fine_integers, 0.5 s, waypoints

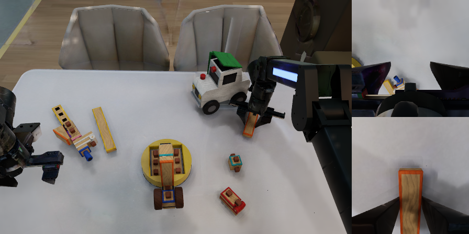R 522 -284 12, 1 0 -100, 48 88 0, 31. L 295 304 177, 1 0 -100, 3 100 0, 78. Camera 5 27 702, 64 -7 -76, -11 -99 0
52151,-28383,1245,7692,30327,-26,3112,29520,30419,17685,541,31268,-52,7751

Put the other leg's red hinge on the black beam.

49783,-28065,4415,6923,30610,-94,0,29517,30419,17683,542,31273,-50,7778
